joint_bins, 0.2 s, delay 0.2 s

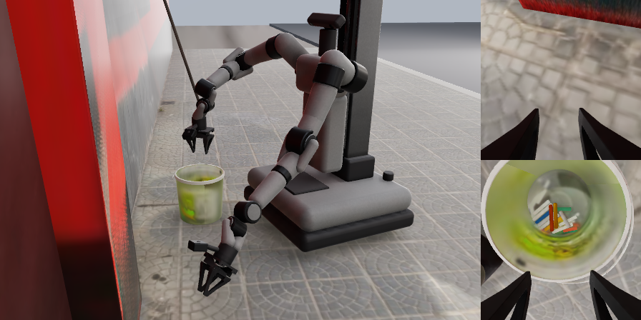R joints -42 65 -50 -118 39 77 -24, 418 -265 279, 0 1 -100, 71 -71 0, 53. L joints -23 1 26 -41 -24 17 -8, 636 374 108, 66 24 -71, 10 -97 -24, 34. Torso joints 32. Base. Camera 986 1393 876, -38 -86 -34, -91 41 0

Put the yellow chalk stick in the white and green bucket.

128 128 127 128 128 128 128 152 128 128 128 128 128 128 128 96 128 128 128 128
